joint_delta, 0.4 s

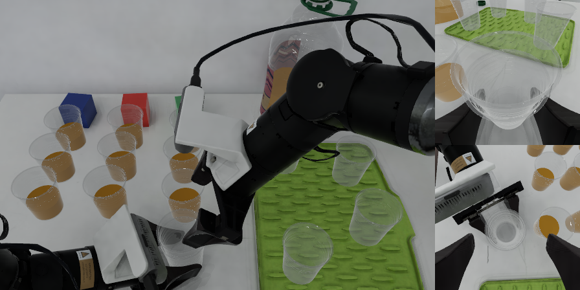R joints 37 105 -80 35 52 -69, 290 41 137, 3 56 -83, 100 -6 0, 86. L joints -16 110 -25 53 -59 -12, 282 70 31, 41 -80 -44, -89 -45 -1, 52. Camera 27 19 511, 70 0 -71, 0 -100 0

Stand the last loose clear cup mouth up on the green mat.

R520519486542500430501 L500500500500500500498
